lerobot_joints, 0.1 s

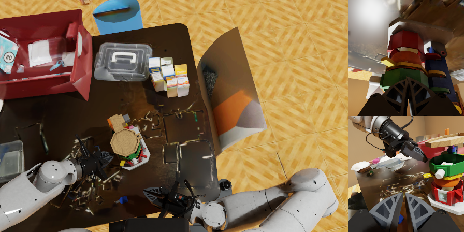R joints -25 -39 -46 -130 46 -27 -30, 193 70 159, 36 91 -20, 89 -40 -22, 4. L joints 67 11 -31 -129 115 -9 11, 330 212 161, 46 -55 -70, 76 65 -1, 3. Camera 69 -40 1194, 38 2 -92, 1 -100 -1
{"right_j1.pos": -25.1, "right_j2.pos": -39.4, "right_j3.pos": -46.2, "right_j4.pos": -130.3, "right_j5.pos": 45.8, "right_j6.pos": -26.8, "right_j7.pos": -30.3, "right_grip.pos": 4, "left_j1.pos": 66.9, "left_j2.pos": 10.7, "left_j3.pos": -31.0, "left_j4.pos": -128.7, "left_j5.pos": 115.1, "left_j6.pos": -9.4, "left_j7.pos": 11.4, "left_grip.pos": 4}

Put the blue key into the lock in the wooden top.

{"right_j1.pos": -25.1, "right_j2.pos": -39.4, "right_j3.pos": -46.2, "right_j4.pos": -130.3, "right_j5.pos": 45.8, "right_j6.pos": -26.8, "right_j7.pos": -30.3, "right_grip.pos": 3, "left_j1.pos": 62.8, "left_j2.pos": 23.4, "left_j3.pos": -28.0, "left_j4.pos": -131.3, "left_j5.pos": 112.1, "left_j6.pos": -3.9, "left_j7.pos": 18.7, "left_grip.pos": 4}
